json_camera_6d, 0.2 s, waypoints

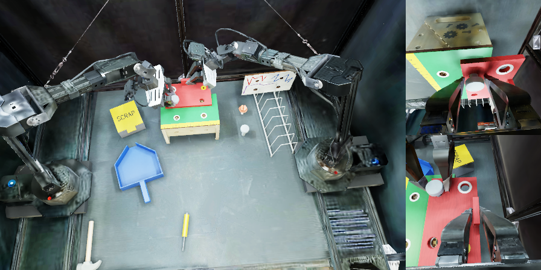R -54 -198 998, -78 33 54, -7 -89 45, 10. L -104 -123 971, 38 35 85, -7 -91 41, 32. Camera 983, -2 -42 -91
{"right": {"position": [-0.054, -0.198, 0.998], "rotation": [-0.627, -0.306, -0.716, -0.074, -0.892, 0.446], "gripper": 0.010}, "left": {"position": [-0.104, -0.123, 0.971], "rotation": [-0.921, 0.216, 0.325, -0.071, -0.911, 0.407], "gripper": 0.032}}

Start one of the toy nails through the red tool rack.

{"right": {"position": [-0.054, -0.198, 0.998], "rotation": [-0.625, -0.298, -0.721, -0.082, -0.894, 0.441], "gripper": 0.000}, "left": {"position": [-0.101, -0.123, 0.968], "rotation": [-0.906, 0.239, 0.348, -0.081, -0.907, 0.412], "gripper": 0.000}}
